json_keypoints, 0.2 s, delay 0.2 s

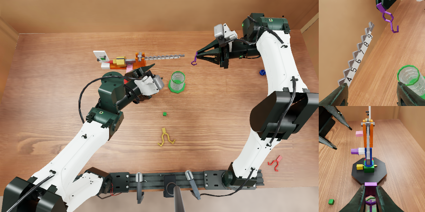R 422 -120 270, 7 95 -31, 100 -8 -2, 11. L 362 37 252, 69 -69 -23, -66 -47 -58, 51. Camera 61 25 785, 32 0 -95, -2 -100 -1
{"right": {"points": [414.0, -233.6, 306.4, 406.7, -118.5, 269.9, 437.4, -120.8, 269.4]}, "left": {"points": [279.8, 119.0, 279.9, 338.8, 19.9, 231.1, 386.1, 53.2, 272.7]}}

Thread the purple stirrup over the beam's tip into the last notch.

{"right": {"points": [413.0, -231.0, 308.6, 411.3, -115.7, 273.9, 431.2, -117.2, 273.8]}, "left": {"points": [279.9, 119.0, 280.0, 338.8, 19.9, 231.1, 386.3, 53.3, 272.7]}}
